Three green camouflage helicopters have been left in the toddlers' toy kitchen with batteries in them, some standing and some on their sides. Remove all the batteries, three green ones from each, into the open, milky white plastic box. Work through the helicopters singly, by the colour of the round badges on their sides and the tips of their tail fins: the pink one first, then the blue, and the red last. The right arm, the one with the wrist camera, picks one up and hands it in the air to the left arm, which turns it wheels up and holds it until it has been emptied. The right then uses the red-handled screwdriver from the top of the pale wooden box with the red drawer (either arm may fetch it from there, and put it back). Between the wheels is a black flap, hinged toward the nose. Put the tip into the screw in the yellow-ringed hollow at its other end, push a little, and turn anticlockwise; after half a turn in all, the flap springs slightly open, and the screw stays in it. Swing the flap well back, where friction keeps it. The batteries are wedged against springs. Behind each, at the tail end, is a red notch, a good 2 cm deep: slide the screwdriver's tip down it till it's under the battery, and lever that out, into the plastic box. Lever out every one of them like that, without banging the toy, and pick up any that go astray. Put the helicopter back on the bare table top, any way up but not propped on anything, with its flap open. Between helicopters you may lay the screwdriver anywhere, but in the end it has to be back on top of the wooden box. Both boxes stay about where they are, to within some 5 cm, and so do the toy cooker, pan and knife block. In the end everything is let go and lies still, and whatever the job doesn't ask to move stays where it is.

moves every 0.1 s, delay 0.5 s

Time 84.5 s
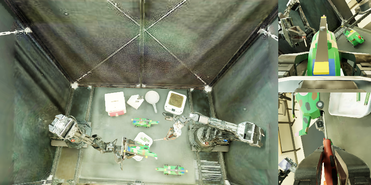C565 R542762289433551447516580557014 L502771272599513495512436576052

R478501516508505500490 L474517491494501506490
R478501517509505499490 L474517492495500506490
R474501520510506499490 L470519492493499507490
R468501524512508499490 L464522486491501508490
R477499516509505500490 L473517491495501506490
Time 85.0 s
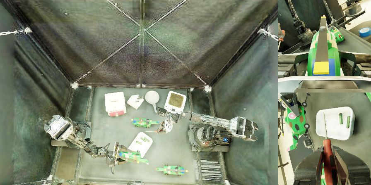C565 R528765302429561465528570566014 L487777263597522490519453586052

R477498515509504500490 L474517493496500506490
R473499519510506500490 L471520493494500507490
R468499524512507500490 L464522487492501508490
R478498515510504500490 L473518493496501506490
R477497516510504500490 L475519495497501506490
